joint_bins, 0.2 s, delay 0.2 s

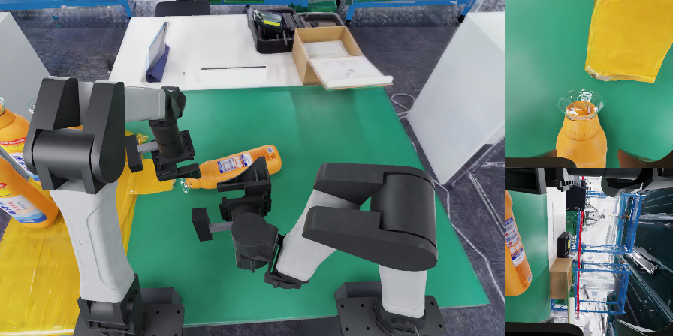R joints 70 113 30 81 65 -90, 270 -11 215, 100 9 -1, 1 3 100, 74. L joints -7 117 76 -46 -1 -115, 388 160 87, 5 0 -100, 95 30 5, 74. Camera -92 30 736, 58 -3 -81, -3 -100 1

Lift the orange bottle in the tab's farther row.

128 128 128 128 128 128 254 128 138 129 131 129 127 255
